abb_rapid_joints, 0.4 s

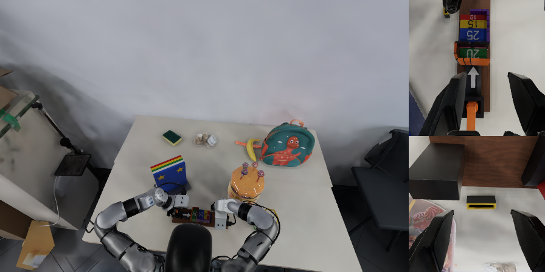R joints -99 -58 99 -7 -28 -19 53, 304 -106 46, 31 0 -95, -1 100 0, 56. L joints -103 76 -88 -21 -64 31 -45, 245 56 122, -2 -60 -80, -100 2 1, 40. Camera -78 -38 1030, 64 3 -77, 8 -100 3
T_ROB_R: MoveAbsJ [-99.4,-58.4,99.0,-7.3,-28.1,-19.2,52.5], vmax, fine, tool0;
T_ROB_R: g_MoveTo 55.8;
T_ROB_L: MoveAbsJ [-103.4,76.5,-87.9,-21.0,-63.8,31.0,-44.6], vmax, fine, tool0;
T_ROB_L: g_MoveTo 40.3;

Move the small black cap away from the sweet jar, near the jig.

T_ROB_R: MoveAbsJ [-99.9,-58.5,98.7,-7.4,-28.5,-19.1,53.0], vmax, fine, tool0;
T_ROB_R: g_MoveTo 56.3;
T_ROB_L: g_MoveTo 40.2;
